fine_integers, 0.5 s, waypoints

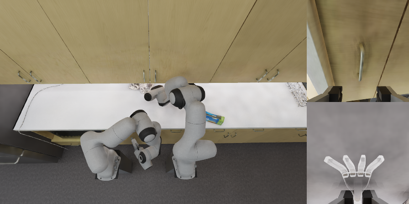R 612 -95 17, 62 -29 -73, 43 90 1, 10. L 171 133 -98, 83 54 -13, -13 -4 -99, 40. Camera -160 -46 1230, 48 -1 -88, -1 -100 1
61197,-9470,1697,5354,23353,-1966,991,17054,13321,-9798,-15234,8676,-7140,3987

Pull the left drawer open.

61187,-9437,1701,5366,23344,-1954,0,19167,14228,-11279,-14011,8548,-8428,3991
